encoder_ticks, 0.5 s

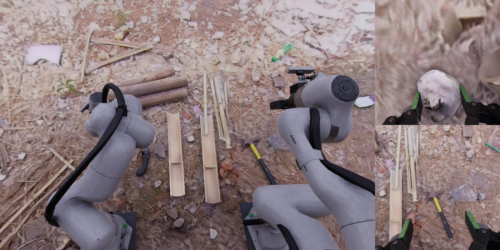R joints -3 -64 -7 -160 -4 125 -5, 346 -406 462, 48 -2 -88, 0 -100 2, 88. L joints -41 57 45 -114 -59 155 -17, 600 470 14, 13 23 -96, 86 -50 0, 64. Camera -157 2 1194, 52 -3 -85, -7 -100 -1
2014,1321,1965,226,2000,3474,1987,88,1584,2700,2556,752,1374,3817,1857,64

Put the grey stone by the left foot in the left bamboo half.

2014,1321,1965,226,2000,3474,1987,88,1481,2586,2628,666,1456,3804,1876,24
